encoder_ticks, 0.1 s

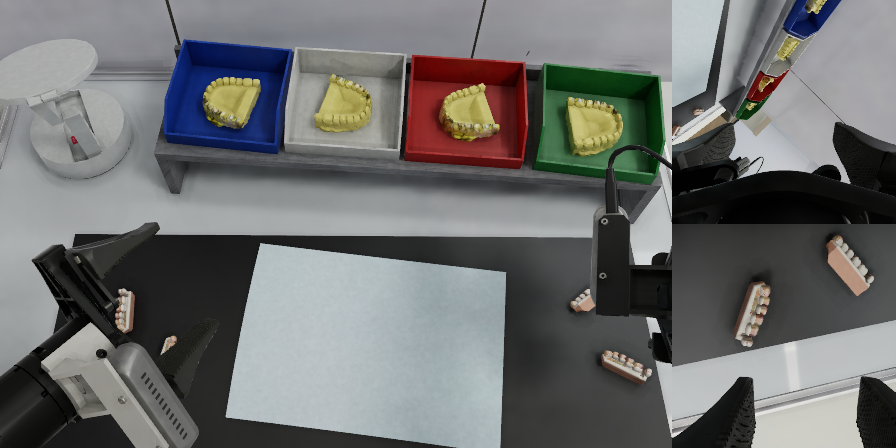R joints 11 70 -40 -11 51 -68, 232 -302 151, 23 -9 -97, 96 -14 24, 43. L joints -25 50 -14 35 -19 18, 238 136 240, 76 -60 -26, 57 41 72, 93. Camera 1 -1 770, 48 0 -88, -2 -100 -1
2173,2844,1596,1921,2625,1278,43,1761,2617,1886,2445,1832,2251,93

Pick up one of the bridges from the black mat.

2200,3003,1524,1876,2594,1092,42,1802,2771,1850,2604,1614,2281,92
